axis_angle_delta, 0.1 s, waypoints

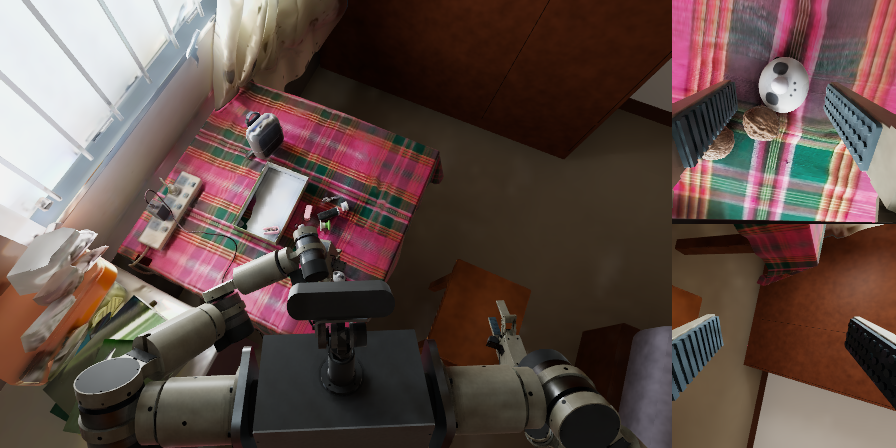R 212 -448 96, 92 0 -39, 39 1 92, 76. L 342 -5 42, -6 -23 -97, -96 29 -1, 58. Camera 44 17 1248, 36 -2 -93, -4 -100 1

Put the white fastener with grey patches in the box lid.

left position: -0.3 -0.2 -0.6; rotation: 0.45 0.86 -0.23 0.5; gripper: 5.8
